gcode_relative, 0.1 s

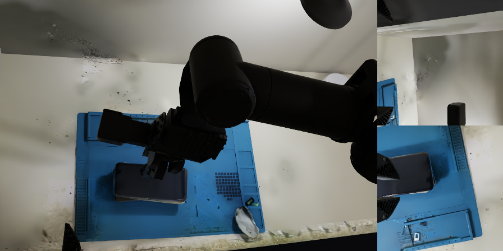R 385 5 119, 12 1 -99, 96 -26 11, 26. L 272 224 238, 96 -14 -23, -14 -99 0, 108. Camera 160 199 846, 36 -35 -87, -13 -94 32

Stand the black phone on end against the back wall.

T1 G91 G1 X-3.2 Y0.7 Z-1.5 A0.4 B0.7 C0.2 S67.8
